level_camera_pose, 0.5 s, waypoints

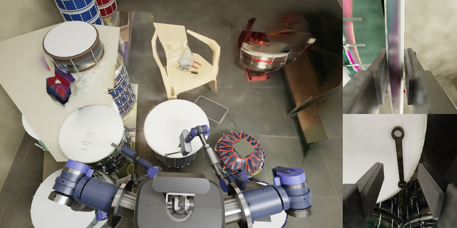R 44 1467 520, -26 97 -1, 12 2 -99, 36. L -361 1173 440, -86 0 51, 0 -100 1, 14. Camera 2027, -1 87 49, 100 1 0
R511867380474597499512502401036 L410793360414500551500400501014

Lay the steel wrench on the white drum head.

R506868381474596493514496401034 L410793360414500551500400501000
